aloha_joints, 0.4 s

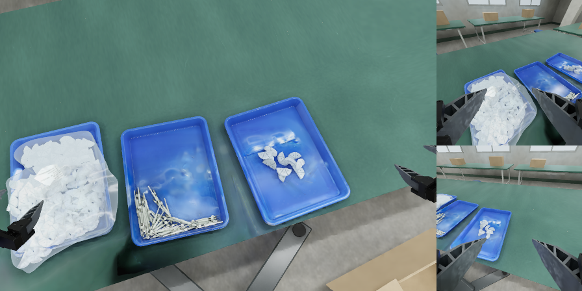R joints -14 22 -21 -111 70 0 20, 352 -392 239, 74 34 -58, 40 -91 -1, 82. L joints 138 -44 -133 -111 -40 27 -38, 353 400 238, 76 -32 -57, -37 -93 2, 83. Camera 152 38 858, 41 -5 -91, -12 -99 0
[2.414, -0.769, -2.324, -1.939, -0.694, 0.465, -0.661, 1.00, -0.237, 0.379, -0.365, -1.944, 1.220, 0.008, 0.344, 0.99]

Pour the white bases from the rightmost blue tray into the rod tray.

[2.414, -0.769, -2.324, -1.939, -0.694, 0.465, -0.661, 1.00, -0.434, 0.095, -0.291, -1.663, 1.497, -0.054, 0.438, 0.99]
